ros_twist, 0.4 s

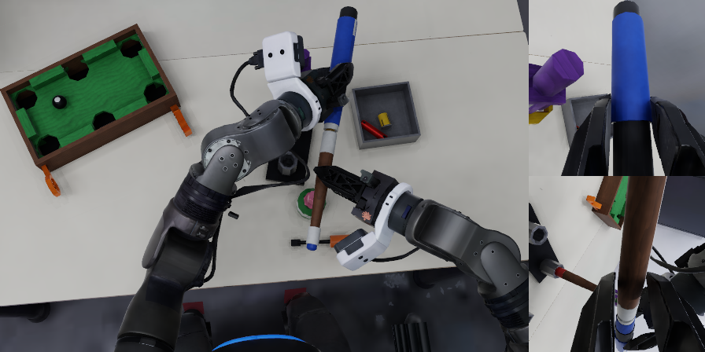R 269 -101 210, 59 70 -40, 9 43 90, 18. L 410 -136 214, 63 -64 -44, -21 -69 69, 27. Camera 75 -3 946, 26 -3 -96, -10 -100 0

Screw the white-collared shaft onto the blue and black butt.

right_twist: {linear: {x: 0.002, y: -0.001, z: -0.002}, angular: {x: 0.65, y: -0.19, z: 0.02}}
right_gripper: {position: 0.000}
left_twist: {linear: {x: 0.001, y: 0.001, z: 0.000}, angular: {x: -0.28, y: 0.08, z: -0.01}}
left_gripper: {position: 0.000}
